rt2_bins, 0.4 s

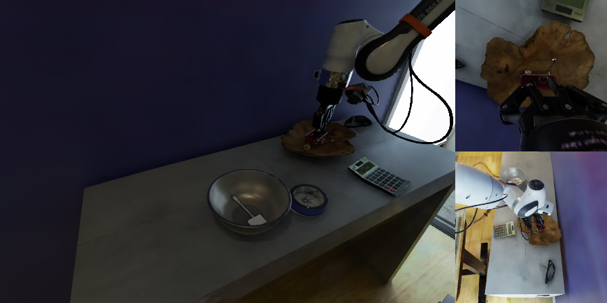R 586 122 72, 5 2 -100, -32 95 0, 41. Camera 138 763 436, 74 -43 -53, -51 -86 -2

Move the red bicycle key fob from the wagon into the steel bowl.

0 130 121 127 153 135 123 134
